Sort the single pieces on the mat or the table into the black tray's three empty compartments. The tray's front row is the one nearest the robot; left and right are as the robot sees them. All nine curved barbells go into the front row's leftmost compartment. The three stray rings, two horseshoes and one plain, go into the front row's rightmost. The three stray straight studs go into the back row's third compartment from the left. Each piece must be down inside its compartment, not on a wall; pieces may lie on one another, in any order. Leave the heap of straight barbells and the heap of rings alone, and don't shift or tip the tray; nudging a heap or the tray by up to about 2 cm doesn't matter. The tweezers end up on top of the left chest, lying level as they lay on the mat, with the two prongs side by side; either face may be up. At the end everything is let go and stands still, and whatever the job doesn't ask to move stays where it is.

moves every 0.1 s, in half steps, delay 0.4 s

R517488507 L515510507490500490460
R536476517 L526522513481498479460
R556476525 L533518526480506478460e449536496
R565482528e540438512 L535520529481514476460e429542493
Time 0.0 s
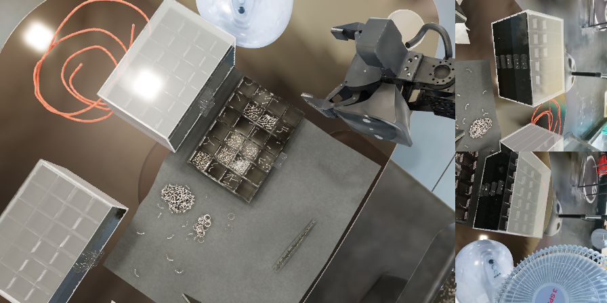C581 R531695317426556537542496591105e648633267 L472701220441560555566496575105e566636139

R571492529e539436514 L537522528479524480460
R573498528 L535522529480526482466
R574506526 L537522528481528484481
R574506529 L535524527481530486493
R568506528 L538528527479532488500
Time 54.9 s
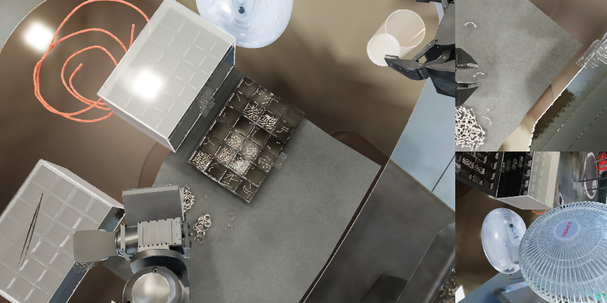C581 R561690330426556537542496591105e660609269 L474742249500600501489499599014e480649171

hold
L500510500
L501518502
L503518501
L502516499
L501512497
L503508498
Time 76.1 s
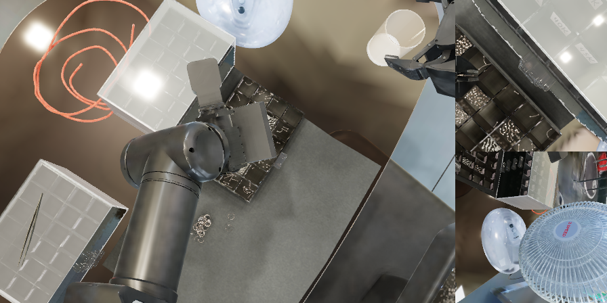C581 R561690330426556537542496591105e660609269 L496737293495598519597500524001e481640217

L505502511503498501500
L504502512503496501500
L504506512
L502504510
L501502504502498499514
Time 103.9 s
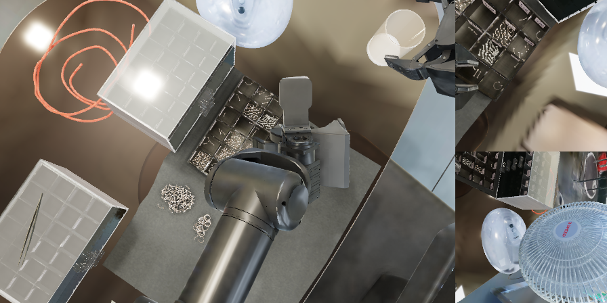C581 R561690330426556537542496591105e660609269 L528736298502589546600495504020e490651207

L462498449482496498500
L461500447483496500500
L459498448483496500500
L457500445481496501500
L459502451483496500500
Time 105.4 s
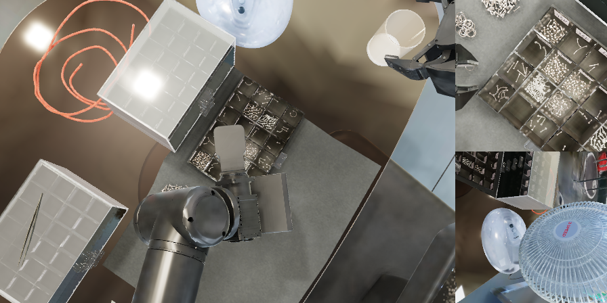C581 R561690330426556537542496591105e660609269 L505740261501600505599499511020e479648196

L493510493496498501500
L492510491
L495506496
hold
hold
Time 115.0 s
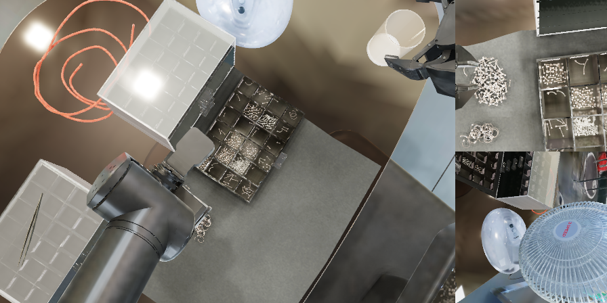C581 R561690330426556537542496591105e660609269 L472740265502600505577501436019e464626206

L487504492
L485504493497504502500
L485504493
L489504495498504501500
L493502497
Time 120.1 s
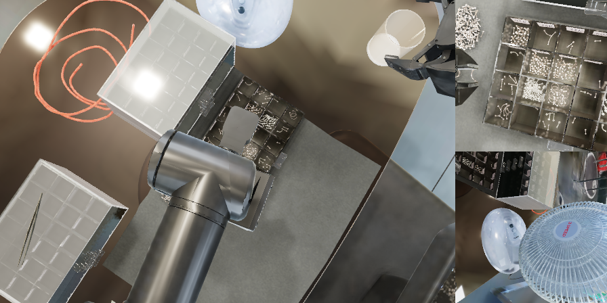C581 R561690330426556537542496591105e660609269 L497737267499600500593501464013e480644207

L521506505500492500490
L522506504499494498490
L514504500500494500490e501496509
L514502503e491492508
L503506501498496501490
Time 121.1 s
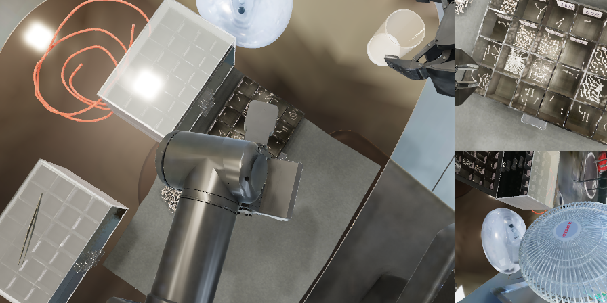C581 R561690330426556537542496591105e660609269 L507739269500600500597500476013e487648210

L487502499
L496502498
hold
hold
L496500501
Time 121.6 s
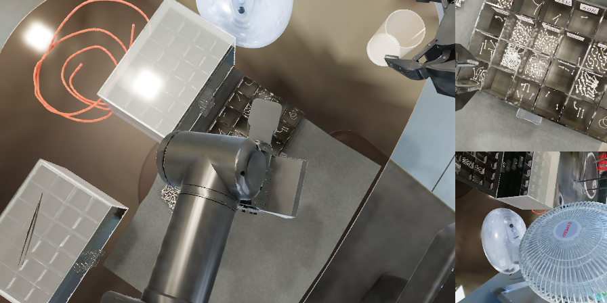C581 R561690330426556537542496591105e660609269 L510739270501600500597499477021e486647211

hold
hold
hold
hold
L485494481500490500500
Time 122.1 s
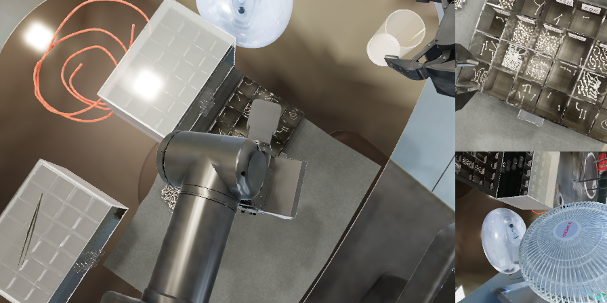C581 R561690330426556537542496591105e660609269 L509739270500600500597500477021e486647211

L471486464500480500500
L465490453502476499500
L469494456502478496500e469498441
L468502454501478497500e465490446
L460506457501478502500
L466512455500480500500
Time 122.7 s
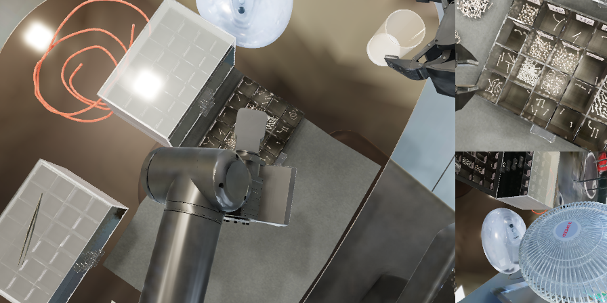C581 R561690330426556537542496591105e660609269 L504738264499600499599501486021e484648205

L474512462500482500500
L483508475500486500500e483490473
L488506479502488499500e482488478
L484508480500492500500
L486508480500492500500
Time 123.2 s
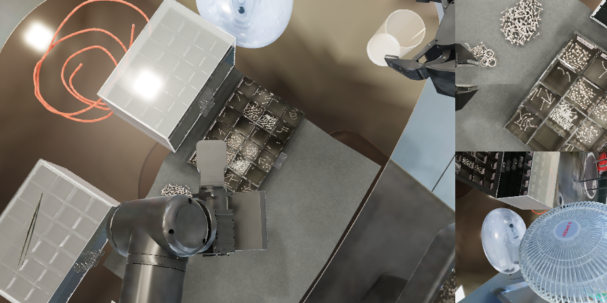C581 R561690330426556537542496591105e660609269 L496739253500600499600500504021e479648192

L494506487502494499500
L494506487500494500500
L497502495
L497502495501496497500
L495504493501496497500
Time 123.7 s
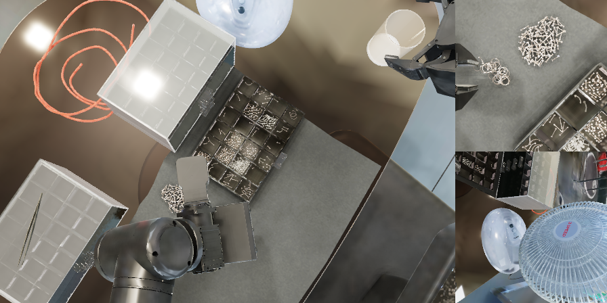C581 R561690330426556537542496591105e660609269 L491741247500600500599501515021e476646185

L494504492500494500500
L494504492
L498502494
hold
hold
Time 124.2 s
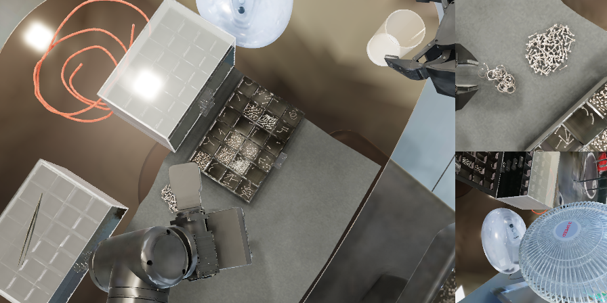C581 R561690330426556537542496591105e660609269 L489742245500600500598500518021e475646183

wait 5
L501508502500488500500
L501516502500478500500
L502518499500486500500
L502516499
L501508504
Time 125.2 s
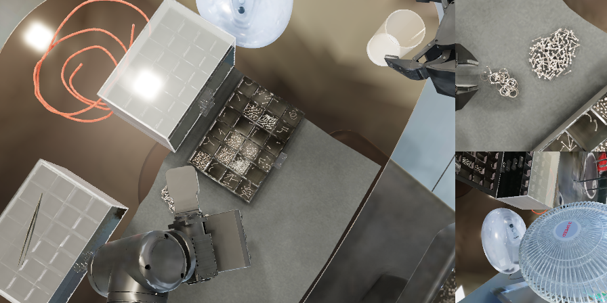C581 R561690330426556537542496591105e660609269 L488743244500600500598500522021e476646182

L500506507
L499504506
L498504501
L499502498500500500478
L499502498500500500478
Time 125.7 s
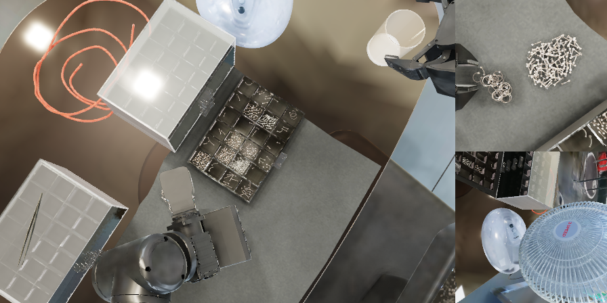C581 R561690330426556537542496591105e660609269 L489746245500600500596500529021e478648181

L501502497499500498488
L501502497497500499489
L501502497498500501489
L501502497500502500489
L501500494
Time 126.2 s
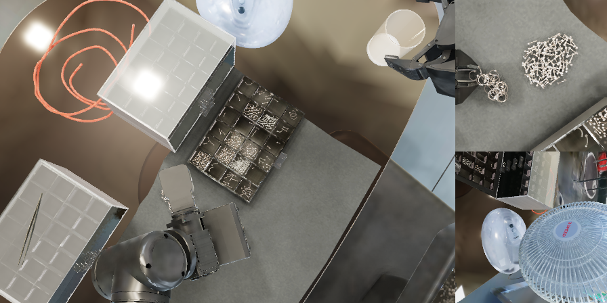C581 R561690330426556537542496591105e660609269 L488746246500600501596500529011e478648182

L503500491
L504498485
L507496483
L505486487
L505476494
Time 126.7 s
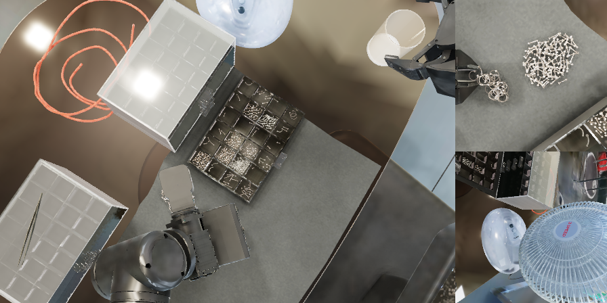C581 R561690330426556537542496591105e660609269 L488746246500600501596500529011e477648182

L502460499
L501448502
L499466506
L499488506
L497496502
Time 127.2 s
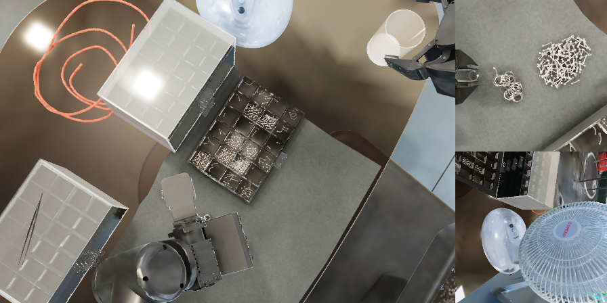C581 R561690330426556537542496591105e660609269 L489743242500600500596500529011e477647178

L498496501
L497498502
hold
hold
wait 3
L519498514503502501490
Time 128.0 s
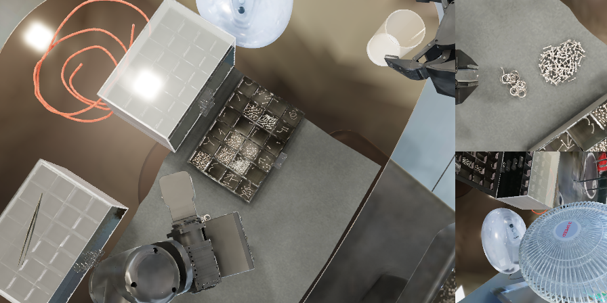C581 R561690330426556537542496591105e660609269 L489738242500600500596500529011e476646176

L538496527508504502490
L556496535510508500490
L560498534510508500490
L561498538513508501490
L562498537513508501490
L563498539512510499490
L562498540510510500490
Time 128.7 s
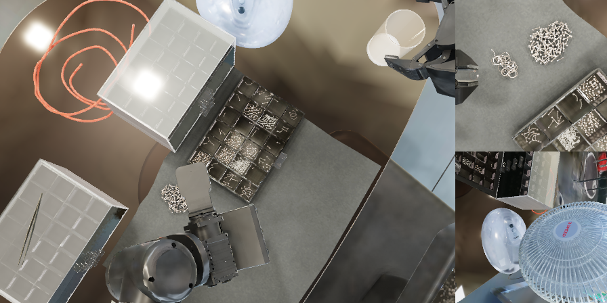C581 R561690330426556537542496591105e660609269 L496737248499600506597499526011e478648178

L557498543511508502490e531522520
L554498546513508501490e532520522
L549500549512508499490
L542500554512508499490
L542502554510508500490
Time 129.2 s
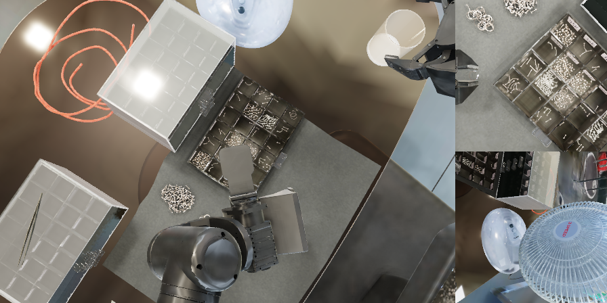C581 R561690330426556537542496591105e660609269 L509736258499599515598498519011e483652182

L538502554511508502490
L539502556511508502490
L538502554511508502490
L538502554511508502490
L536502553511508502490
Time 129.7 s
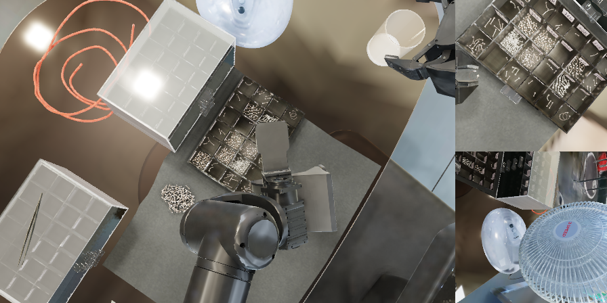C581 R561690330426556537542496591105e660609269 L521735273499596527599497511011e490655190

L539502553511508502490
L536502553511508502490
L522504528506506501490
L509504528506504501490
L508502536506506501490
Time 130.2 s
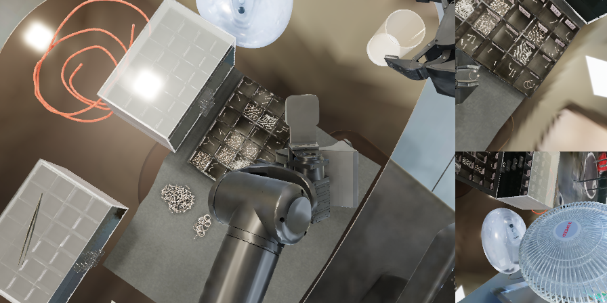C581 R561690330426556537542496591105e660609269 L531735288500593538600498504011e494656200

L510500539506506501490
L505502521
L494506512504502502490
L490508514
L489508515503502501490
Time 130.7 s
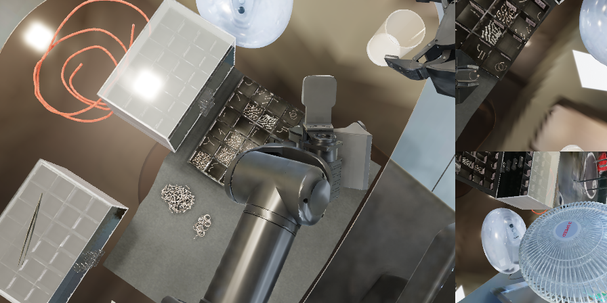C581 R561690330426556537542496591105e660609269 L536735298502590544600498498011e497655207

L492506513503502501490
L491506508
L495504506503502501490
L494506509
L493508507503502501490
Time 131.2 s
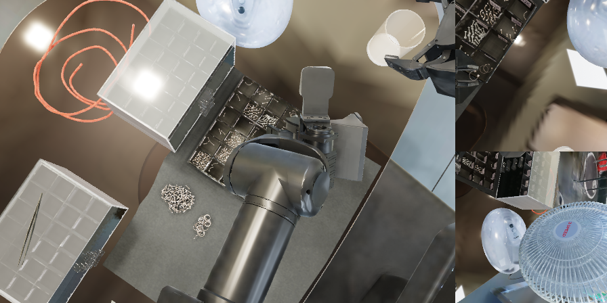C581 R561690330426556537542496591105e660609269 L535736302503589546600499496011e498654210

L495506506
L498502501501500502514
L500500500501500502509
L502500499500502500507
hold
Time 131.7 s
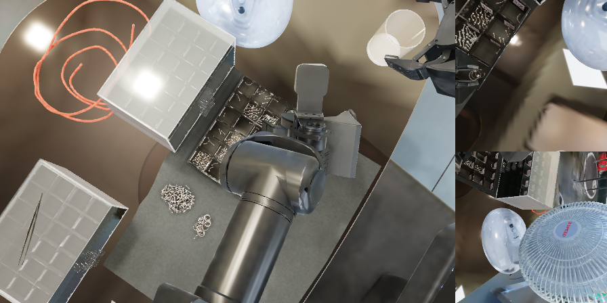C581 R561690330426556537542496591105e660609269 L533737305503588548600499495011e497653211

hold
hold
hold
hold
L482494478494506502496
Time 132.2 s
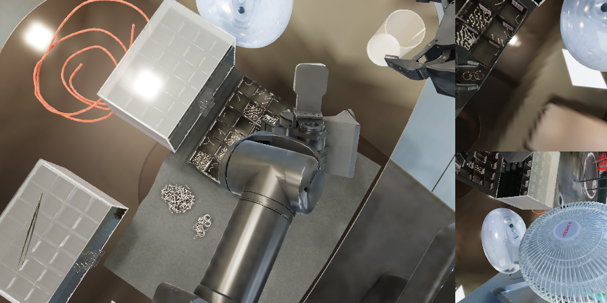C581 R561690330426556537542496591105e660609269 L532737305503587548600500495019e497653212

L465486456489512505500
L451488451489516505500
L454494451489516505500
L452500448487516506500
L454500447489516505500
L452498448489516505500
L452500445487516506500
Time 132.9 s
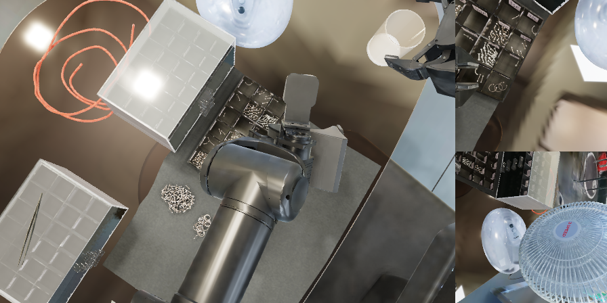C581 R561690330426556537542496591105e660609269 L525736296504591541599502486016e489650208

L454500447487516506500e471484479
L454500447486516505500e472484478
L455498449488516504500
L449498450489516505500
L450502445487516506500
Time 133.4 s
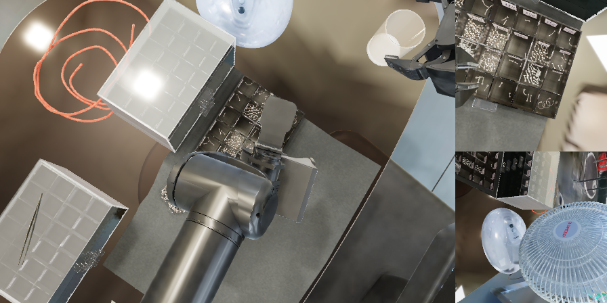C581 R561690330426556537542496591105e660609269 L515736284505595531596503473016e480645205

L451500446487516506500
L452504445487516506500
L451506446487516506500
L454510447489516505500
L458512454491514504500e484484484
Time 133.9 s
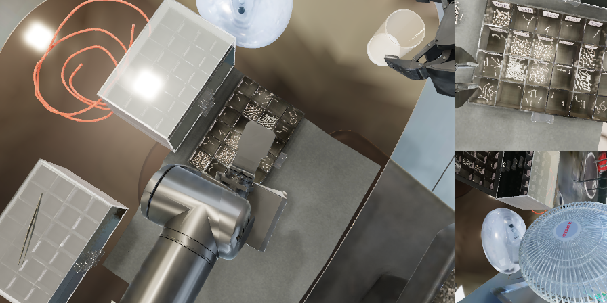C581 R561690330426556537542496591105e660609269 L502737268505598518590503457016e471639200

L472510466492510503500e492492488
L480508475495508503500
L480508478495508503500
L480510478494506502500
L484508484496504501500
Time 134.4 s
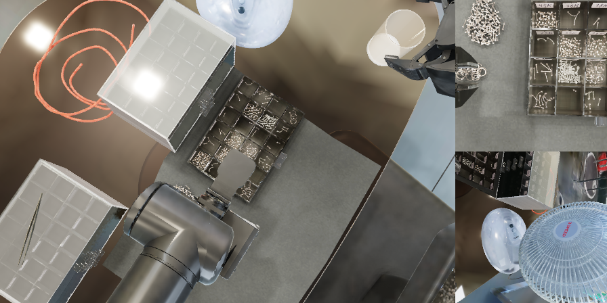C581 R561690330426556537542496591105e660609269 L491739256503600508584502446016e465633197

L484506487497504502500
L490504492
L493504493498502501500
L492504491498502501500
L489504491497502502500
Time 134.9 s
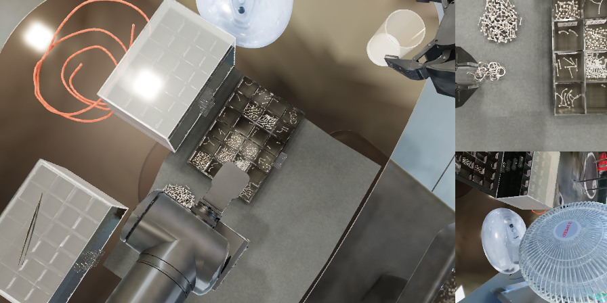C581 R561690330426556537542496591105e660609269 L487741250501600503581500441016e464631196

L489504491497504502500
L491504494
L494502499
hold
hold
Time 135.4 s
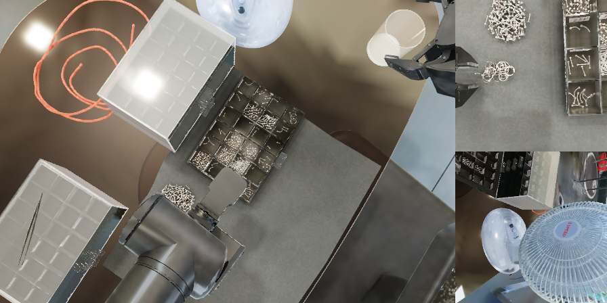C581 R561690330426556537542496591105e660609269 L485742247500600500579500439016e463630196

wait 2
L500508500500490500500
L499516498500480500500
L502518499499484498500
L502516499
L503510501
L503506501
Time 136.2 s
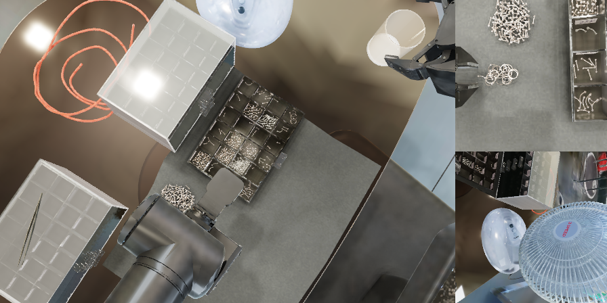C581 R561690330426556537542496591105e660609269 L484744247499600500581500442016e463630196

L500504500502500499484
L502502499502500499484
L505502497500500500491
L505502497
L505502497
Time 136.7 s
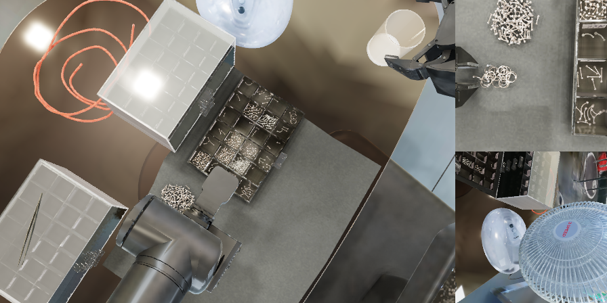C581 R561690330426556537542496591105e660609269 L483746247500600500584500446012e465633196

L505502497
L503500493
L500498490
L495498486
L491496484
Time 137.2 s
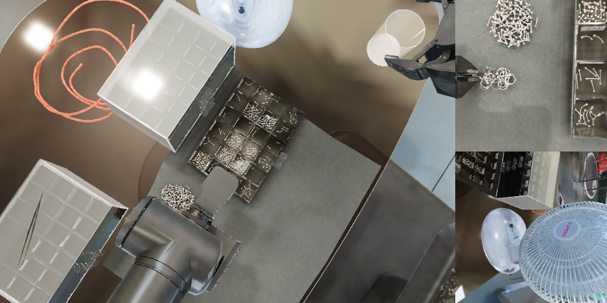C581 R561690330426556537542496591105e660609269 L483746247499600501584501445001e465633196

L492486488
L494476495
L497460499
L498448504
L498464508
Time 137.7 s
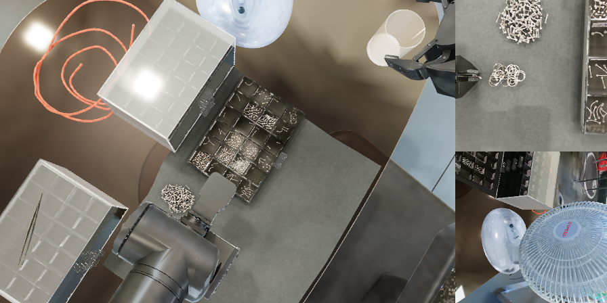C581 R561690330426556537542496591105e660609269 L482746244500600500584500446001e464632194

L497486507
hold
hold
hold
L513498515
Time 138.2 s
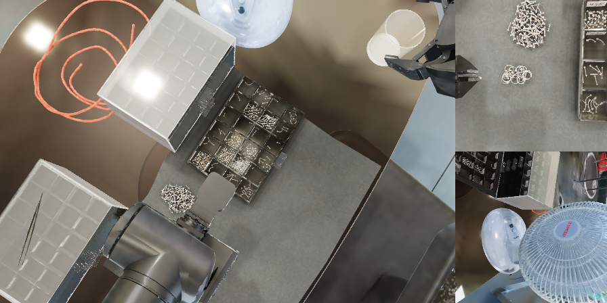C581 R561690330426556537542496591105e660609269 L482738244500600500584500445001e461628191

L528498529
L543498541
L544500542
L545500544
L546500541
L546500541
L547500543
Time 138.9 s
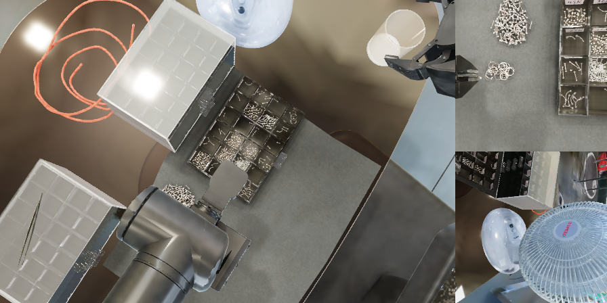C581 R561690330426556537542496591105e660609269 L488737249499600500584500445001e464631196

L525500526
L522502521
L523504523
L531502527e517500532
L515502514e506494523
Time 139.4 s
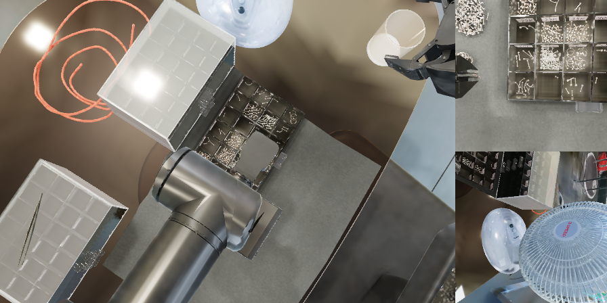C581 R561690330426556537542496591105e660609269 L499737260500600500584500445001e471636206

L508504512
L510506510
L515506511
L511506509
L510506508
